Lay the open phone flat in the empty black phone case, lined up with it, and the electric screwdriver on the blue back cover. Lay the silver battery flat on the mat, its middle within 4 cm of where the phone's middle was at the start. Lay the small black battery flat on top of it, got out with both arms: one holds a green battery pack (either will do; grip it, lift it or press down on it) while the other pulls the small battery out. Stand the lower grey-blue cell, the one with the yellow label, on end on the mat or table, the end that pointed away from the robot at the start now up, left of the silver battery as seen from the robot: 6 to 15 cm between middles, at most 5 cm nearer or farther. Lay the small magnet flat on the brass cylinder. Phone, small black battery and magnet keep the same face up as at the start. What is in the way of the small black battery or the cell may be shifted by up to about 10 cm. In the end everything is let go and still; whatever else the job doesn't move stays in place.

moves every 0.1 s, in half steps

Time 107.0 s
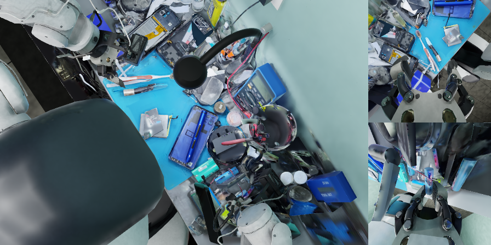C581 R530805243483596521565527429017e535731154 L465787331555581482467502406090e376678351

R525466477494446491490
R523472483490446493490
R521476486489444494490
R518476493491444496490
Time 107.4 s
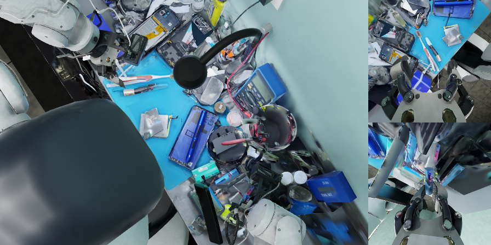C581 R534800238481598507589520459017e539728158 L465787331555581482467502406090e376678351

R518476493491446496490
R515478494488446496490e534468541
R513478493486444495490e546438548
R517474491483444492490
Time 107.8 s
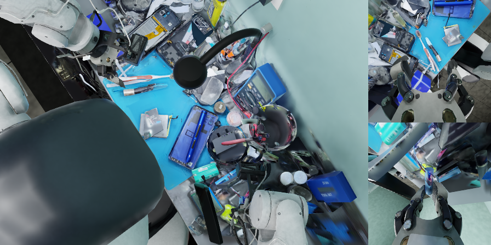C581 R536796236483598491598517495017e545721166 L465787331555581482467502406090e376678351

R518474489480446493490
R517474491479446494490
R518474489480446493490
R516478492483454492490
